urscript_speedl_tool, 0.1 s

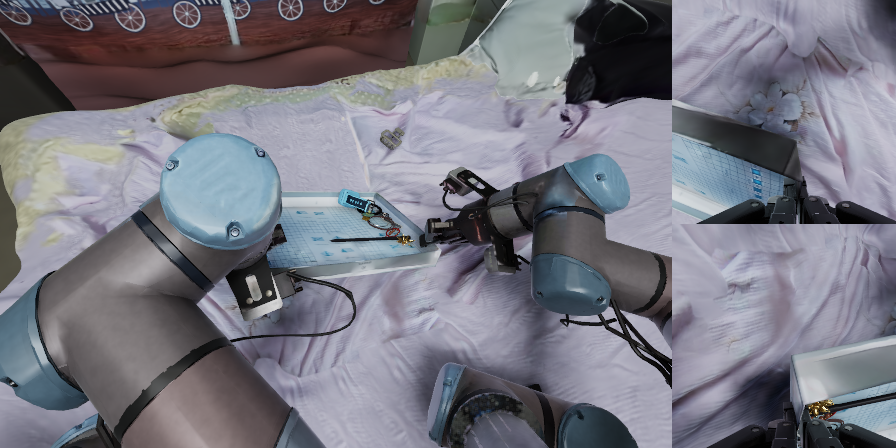R 179 627 248, -48 87 10, -88 -47 -5, 5. L -145 487 166, -24 95 18, -90 -14 -41, 4. Camera 785, 0 91 41, 100 0 0

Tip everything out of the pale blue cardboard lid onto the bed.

speedl(in_tool([0.041, 0.012, -0.028, 0.13, 0.11, 0.00]), a=5) # right
rq_move(255) # right
speedl(in_tool([0.037, 0.027, 0.010, 0.07, 0.16, -0.04]), a=5) # left
rq_move(255) # left
